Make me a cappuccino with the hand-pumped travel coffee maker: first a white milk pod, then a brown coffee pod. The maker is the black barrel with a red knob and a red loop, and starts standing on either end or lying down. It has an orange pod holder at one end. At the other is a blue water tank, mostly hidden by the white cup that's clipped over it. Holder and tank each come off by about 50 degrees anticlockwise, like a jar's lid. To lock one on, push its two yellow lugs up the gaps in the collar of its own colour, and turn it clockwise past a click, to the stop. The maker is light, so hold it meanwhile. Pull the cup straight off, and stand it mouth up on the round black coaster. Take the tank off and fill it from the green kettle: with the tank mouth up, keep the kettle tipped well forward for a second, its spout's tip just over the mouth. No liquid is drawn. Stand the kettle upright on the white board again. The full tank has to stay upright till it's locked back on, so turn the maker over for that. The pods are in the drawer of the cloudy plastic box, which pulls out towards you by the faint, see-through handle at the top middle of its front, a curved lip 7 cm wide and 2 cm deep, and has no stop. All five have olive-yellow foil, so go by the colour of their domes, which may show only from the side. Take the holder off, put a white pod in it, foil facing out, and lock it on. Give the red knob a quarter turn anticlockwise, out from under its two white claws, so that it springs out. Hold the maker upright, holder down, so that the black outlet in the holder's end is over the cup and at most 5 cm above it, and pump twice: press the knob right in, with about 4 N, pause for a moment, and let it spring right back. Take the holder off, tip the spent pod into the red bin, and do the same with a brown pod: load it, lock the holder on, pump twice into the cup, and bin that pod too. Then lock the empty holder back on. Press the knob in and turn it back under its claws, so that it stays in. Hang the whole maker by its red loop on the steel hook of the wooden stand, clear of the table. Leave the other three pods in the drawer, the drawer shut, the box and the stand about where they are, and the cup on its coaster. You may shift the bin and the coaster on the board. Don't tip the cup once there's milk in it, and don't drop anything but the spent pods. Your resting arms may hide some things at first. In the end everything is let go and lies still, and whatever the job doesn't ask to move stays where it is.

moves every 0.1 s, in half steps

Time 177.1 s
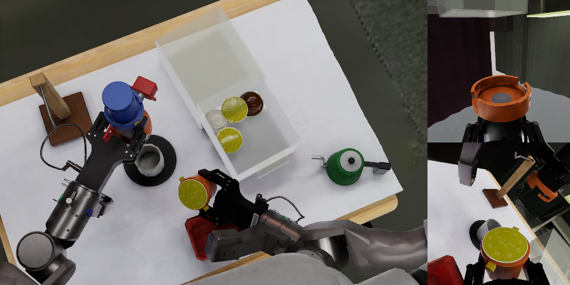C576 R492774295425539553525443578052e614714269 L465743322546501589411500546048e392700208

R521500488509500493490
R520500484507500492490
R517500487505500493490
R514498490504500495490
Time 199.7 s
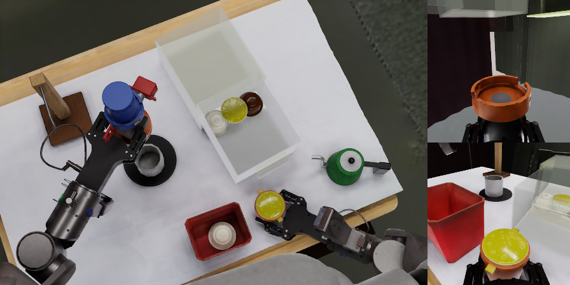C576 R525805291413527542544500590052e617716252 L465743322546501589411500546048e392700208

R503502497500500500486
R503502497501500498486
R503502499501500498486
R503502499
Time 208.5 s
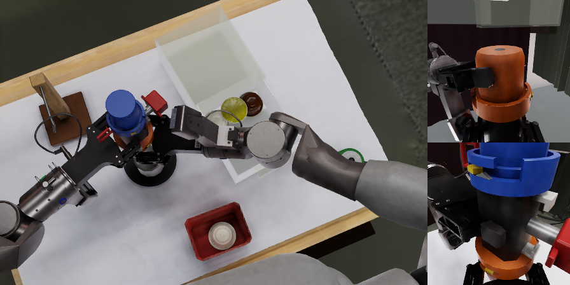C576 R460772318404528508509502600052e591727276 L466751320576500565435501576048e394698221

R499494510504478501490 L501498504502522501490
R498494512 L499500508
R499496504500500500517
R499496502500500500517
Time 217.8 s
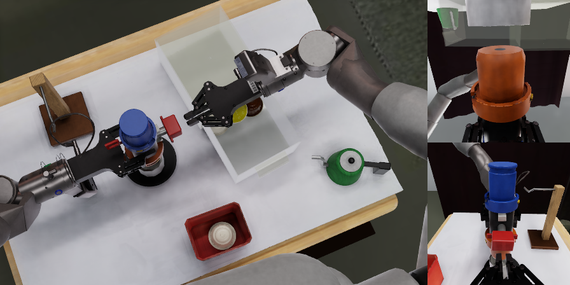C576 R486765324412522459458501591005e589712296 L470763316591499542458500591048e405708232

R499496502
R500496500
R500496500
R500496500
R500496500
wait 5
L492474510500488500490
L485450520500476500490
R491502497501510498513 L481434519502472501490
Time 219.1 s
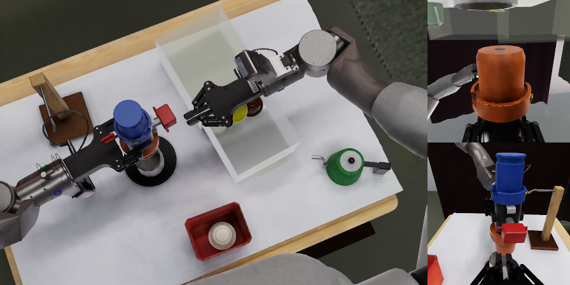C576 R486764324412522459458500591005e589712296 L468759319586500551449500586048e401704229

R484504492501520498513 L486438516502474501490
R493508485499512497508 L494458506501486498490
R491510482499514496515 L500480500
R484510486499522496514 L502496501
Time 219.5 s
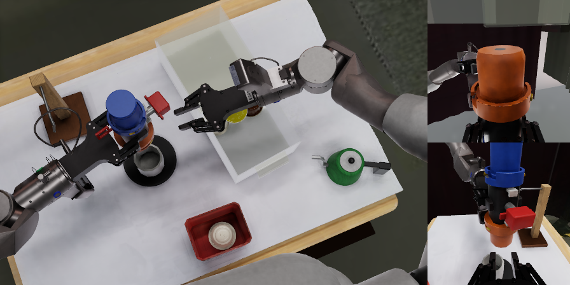C576 R483765324407523472471499596022e595712293 L466751320579499561439500579048e395699223

R485510476499522496521
R484512478499524496515
R484510478499522497521
R486510478499516497515
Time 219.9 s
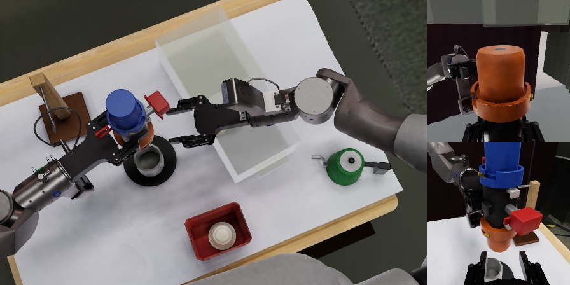C576 R479766321404525490490499599051e602712288 L466751321579499561439500579048e395699223

R489510482499514496509
R496506488499508497500
R496506488499506497514
R493508491499512497513
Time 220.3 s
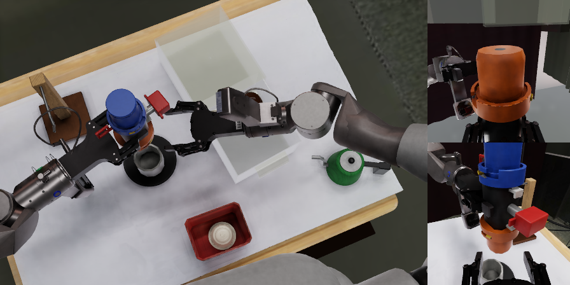C576 R477766320404527498498499600064e604712286 L466751321579499561439500579048e395699224

R490508486499512497508
R492508487499510497500
R497506490
R501506492
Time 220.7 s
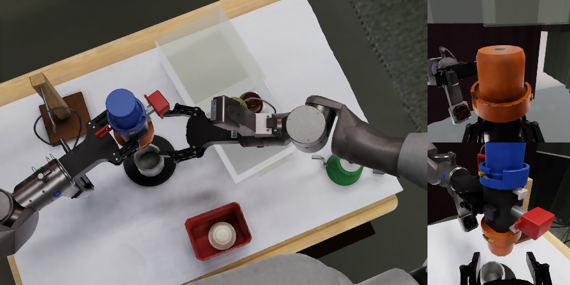C576 R476767318404527504504500600068e604713285 L466751321579499561439500579048e395699224

R501506496
R501504498
R501504498
R501504498
R501504498
R501504498
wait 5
R472510501
R446520502
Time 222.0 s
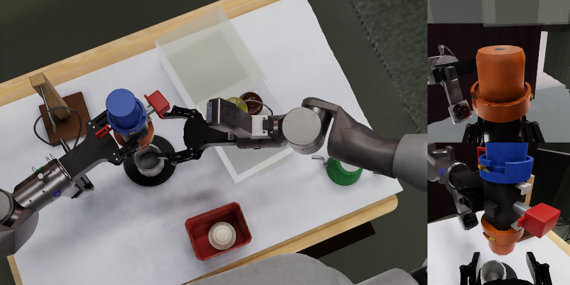C576 R473770318404528504504500600068e602714285 L466751321579499561439500579048e395699224

R434516502
R440512507
R458506504
R473502503
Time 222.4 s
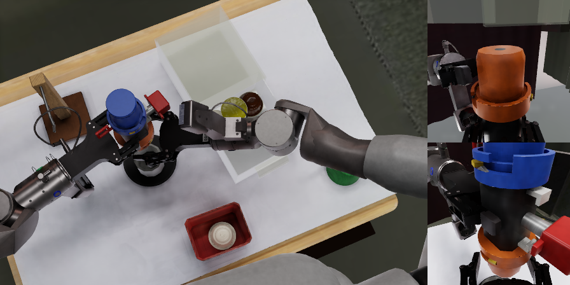C576 R463772318404528504504500600068e593719286 L466751321579499561439500579048e395699224

R483502505
R490498505500500500469
R497496503500500500469
R499496502502500501479
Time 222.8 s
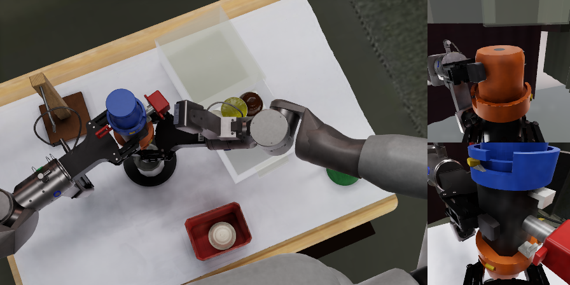C576 R461773319404528504504500600052e591720287 L466751321579499561439500579048e395699224

R499496502502500501486
R499496502500500500486
R499496502500500500486
R499496504499516502490 L497500501500484500490
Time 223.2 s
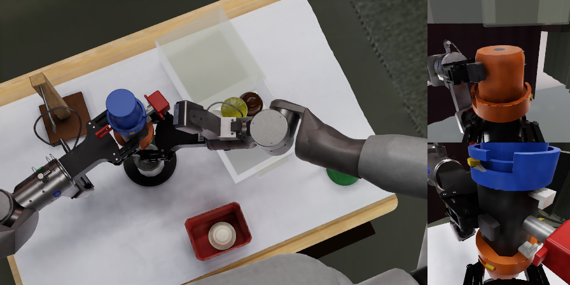C576 R461773319404529504504500600052e591720287 L466751321579499561439500579048e395699224

R499496504501532503490 L497500503500466500490
R501498492500536500490 L498502493498462499490
R501500490498536499490 L499502491498462499490
R500498494497536501490 L498500495499462497490
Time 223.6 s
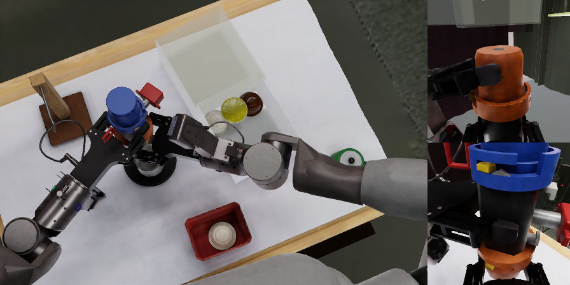C576 R461773320409528529530499595052e593723281 L465750322560500580420498560048e393698217

R500498494497536501490e488534449 L498502495499462497490
R498500493497520501490e492524463 L499502496498478499490
R498498493497506503490 L499500496
R498496499 L499488497
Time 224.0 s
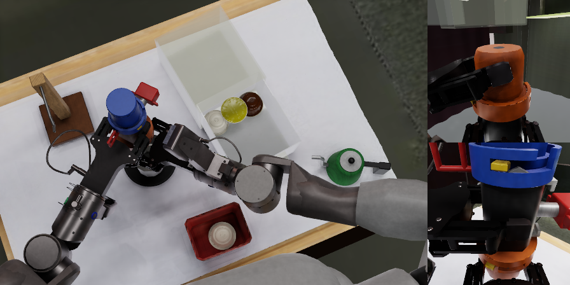C576 R461773320414529543545500589052e592728274 L465750322546500589411500546048e393700215

R497494501 L499478497
R497494501 L500482500
R499494502 L499484502
R499494502 L500486500
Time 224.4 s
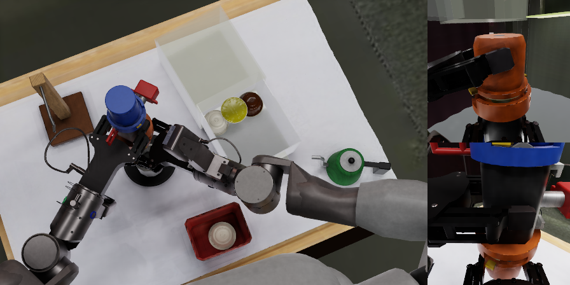C576 R461773319414529543545500589052e592728274 L465747322546500589411500546048e392698214

R499494502 L498484499
R499494502 L498484499
R499494502 L498484499
R499496502 L500484500
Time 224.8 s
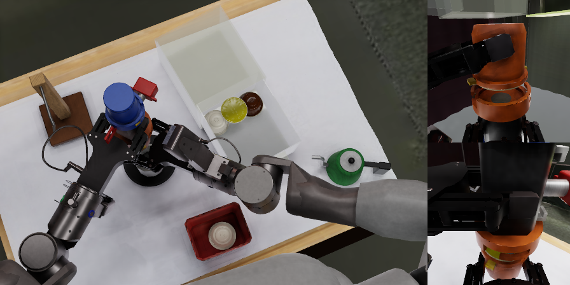C576 R461773319414528543545500589052e592728274 L465744322546500589411500546048e391696213

L500490500
L498496499
hold
hold
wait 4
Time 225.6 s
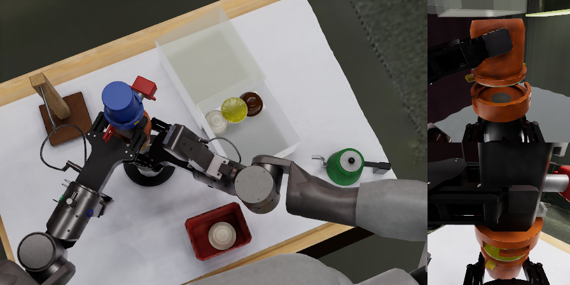C576 R461773319414528543545500589052e593727274 L464743322545500589411500545048e391696212

hold
R523500483512498491490
R547500463522496480490
R537506466513496486490
R536504464513496488490
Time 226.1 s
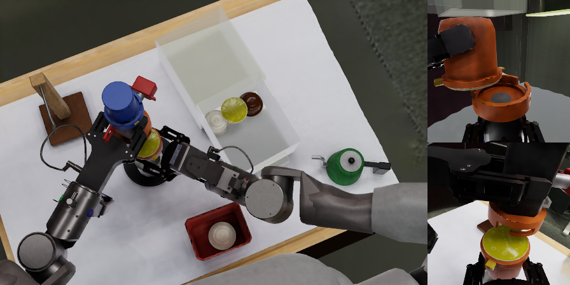C576 R468772315416531545543485589052e598725273 L464743322545500589411499545048e391696212

R550504460520496479490
R536506464512496485490
R537504466513496486490
R550504460522496480490
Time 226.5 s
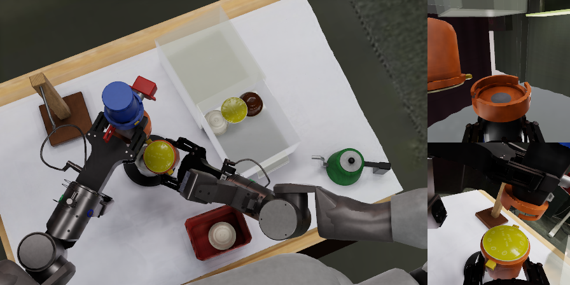C576 R475772310419534548539471587052e604721273 L464743322546500589411499546048e391696212

R538506464512496485490
R537506462511496487490
R550502460521496482490
R538508464512496485490
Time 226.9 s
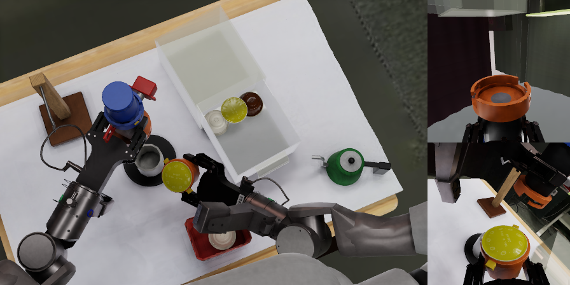C576 R485773302422537551532454583052e610717271 L464743322546500589411499546048e391696212

R535506468511496487490
R538502469516496484490e523486483
R538508464512498485490e521488482
R522506478505500491490
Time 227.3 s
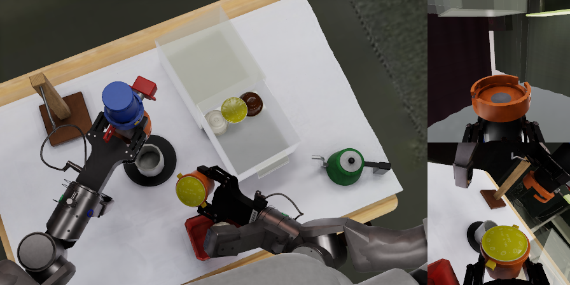C576 R492773296425539553526444579052e614714269 L464743322546500589411499546048e391696212

R517504483506498494490
R520502484509498493490
R521506482507498492490
R516504484505498493490
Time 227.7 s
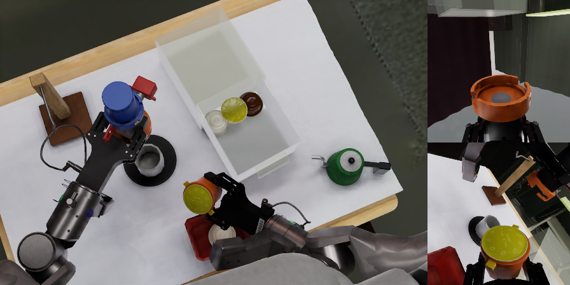C576 R495773294426540554522438576052e616713268 L464743322546500589411499546048e391696212

R515502486505500493490
R513502488504500495490
R511504487504498495490
R512502489504498495490
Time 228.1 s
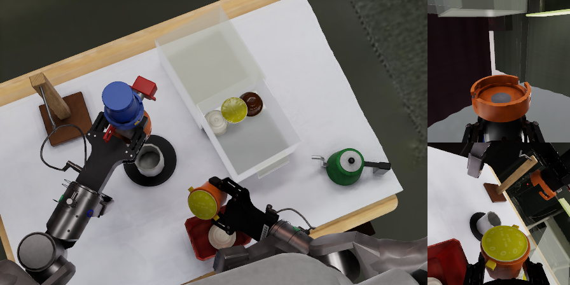C576 R497773292427540555520435573052e616712268 L464743322546500589411499546048e391696212

R512502491
R506502494535482472490
R503502497570462446490
R500500500578456440490
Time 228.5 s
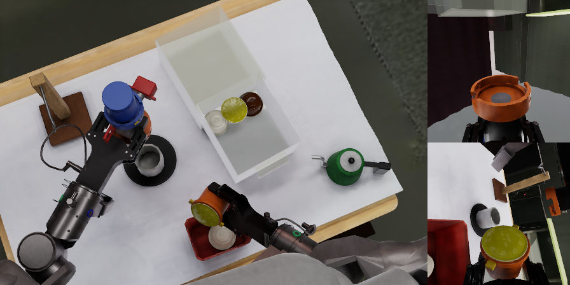C576 R499774290427541556488413548052e615711272 L464743322546500589411499546048e391696212

R501498504578456440490
R499498504578456440490
R497496508580456441490e472488556
R497496508582454440490e477490541
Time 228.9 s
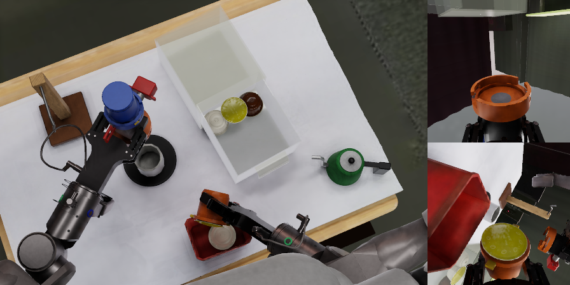C576 R498774290427541554446416491052e611708282 L464743322546500589411499546048e391696212

R501498509591452432490
R503498510567468453490
R505494515540484476490
R502500507508498494490
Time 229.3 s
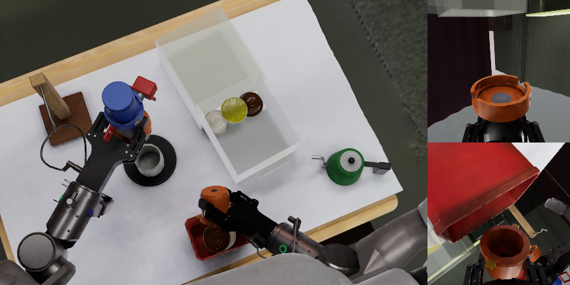C576 R498773290427540555433441455052e609707286 L464743322546500589411499546048e391696212

R501500503
hold
hold
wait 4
R500500500465520526490 L500530500
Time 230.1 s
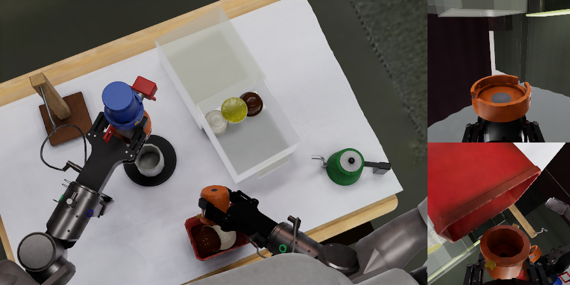C576 R498774291427541555434437460052e609707286 L464744322546500589411499546048e391696213

R500500500431538552490 L500560500501500498490
R500498500457526534490 L501550498
R503498503451530538490e525512454 L501522498
R502500501430540554490e536516432
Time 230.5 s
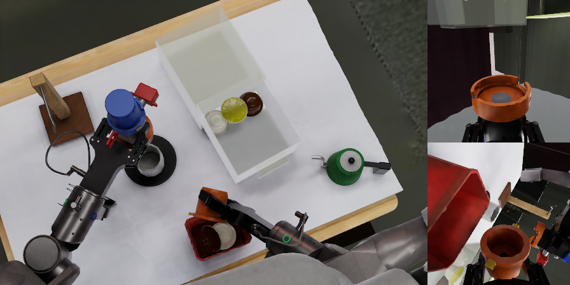C576 R498773291427541555453412503052e612709280 L464751322545500589411500545048e393700214

R506500500419548563490
R506500500413552567490
R508500503411554568490
R508500503412554565490
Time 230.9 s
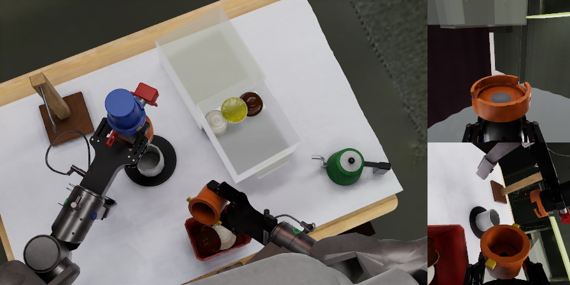C576 R498773291427541555507424565052e616711269 L464751322546499589411500546048e393700215

R483508517443530542490
R455512533470510526490
R465510532487504514490
R462506536488504515490
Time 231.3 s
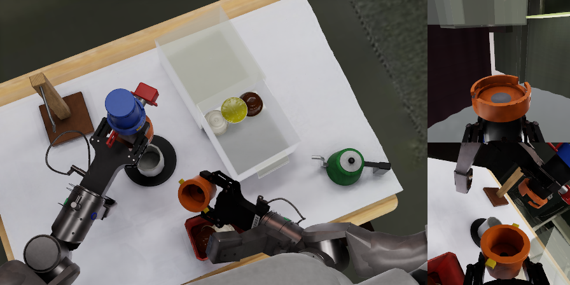C576 R492775295424540552526445579052e614715266 L464751322546499589411500546048e394700215

R452512540479506518490
R462504536487504512490
R462504536488504515490
R452514540480504521490 Le499494510
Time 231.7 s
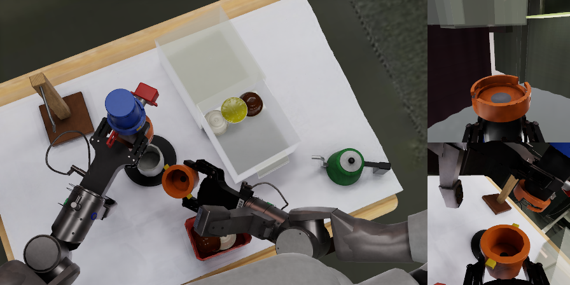C576 R483778302421538549533460585052e609720267 L464751322546499589411500546048e393700215

R464508536487504512490 Le499492510
R462506536487504512490e468526493
R450512540479504518490e458532494 L499498504
R465510534485506514490
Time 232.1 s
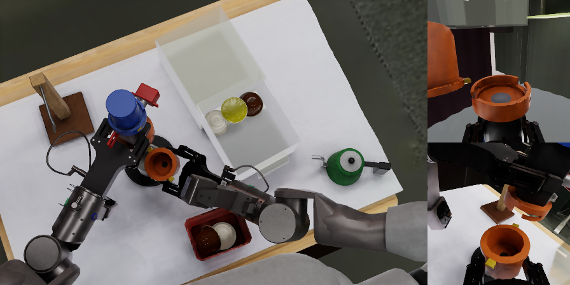C576 R475780309418535546539474588052e601725267 L465751322546499589411500546048e393699216

R464508536487506514490
R456510535481504517490
R463508534487504512490
R469504529490504511490
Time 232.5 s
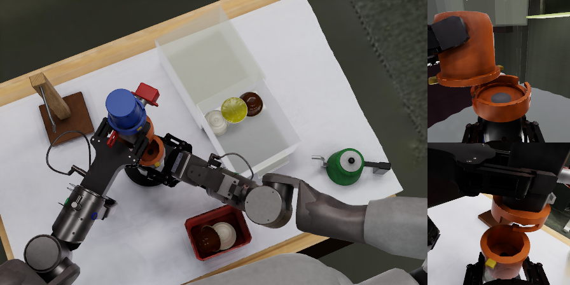C576 R467782314416532545543488589052e594729267 L465751322546499589411500546048e393699216

R471504524488504511490
R474500525490504509490
R478500520492502510490
R487500512495502507490
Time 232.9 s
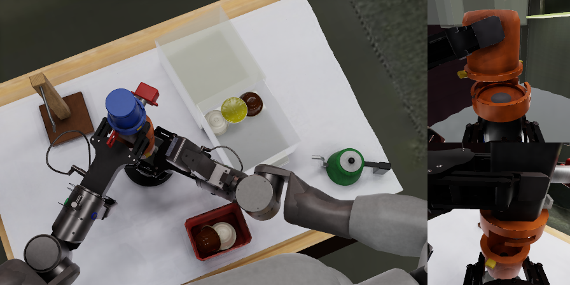C576 R463782318415529544545497589052e590731268 L465751322546499589411500546048e393699216

R493494508
R496488505
R496484505
R496484505497500501490
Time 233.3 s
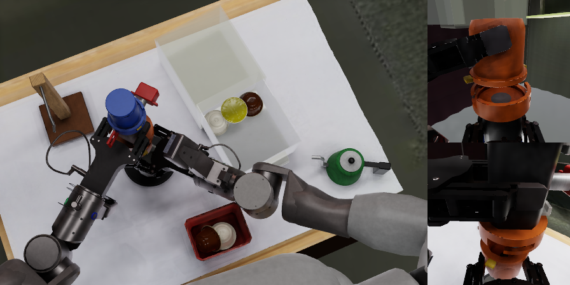C576 R461780319415529544545499589052e589731268 L465751322546499589411500546048e393699216

R498484506
R498486506
R499494504 Le499494508
Le499494508
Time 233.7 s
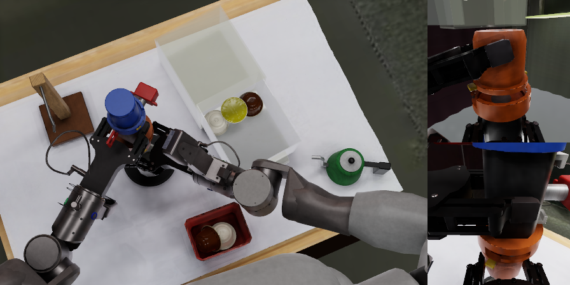C576 R461778319415529543545499589052e590731269 L464751322545500589411500545048e393699217

hold
hold
hold
R501494503505500493490
R502490505509500486490
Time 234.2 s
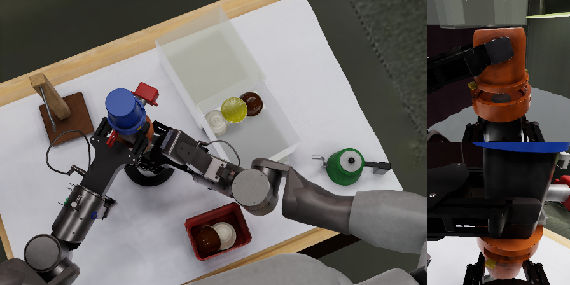C576 R461778320416531544545496589052e590731269 L464751322546499589411500546048e393698217

R501484503507500492490
R500484500
R502490501
R504492501
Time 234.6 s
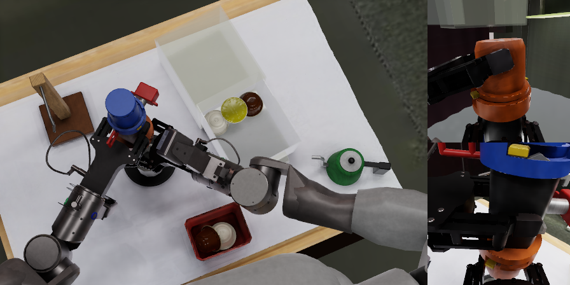C576 R461776320417532545545493589052e591730270 L465751322546499589411500546048e393698217

R500492500495500507490
R494490498490500516490
R497496497492500510490
hold
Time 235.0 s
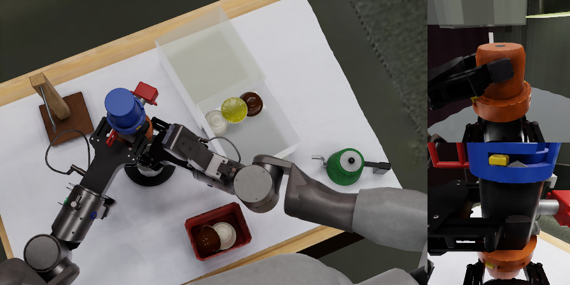C576 R461774320415529543545500589052e591730269 L464751322545499589411500545048e393698217

hold
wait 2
R499494497
R498488499
R500490500
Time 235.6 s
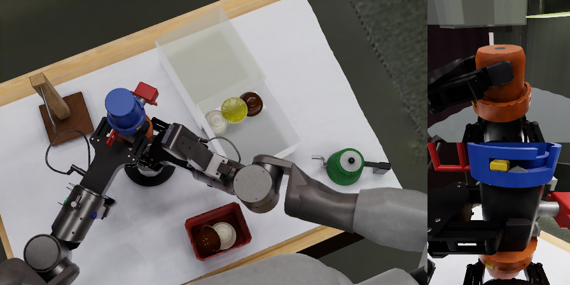C576 R461773320415529543545500589052e591729270 L464751322545499589411500545048e393698217

R498494499501482503490 L503500497500518500490
R499498497502466501490 L506500496500534500490
R499492504502460501490 L502494501504540501490
R498492506502460501490 L504494501504540501490
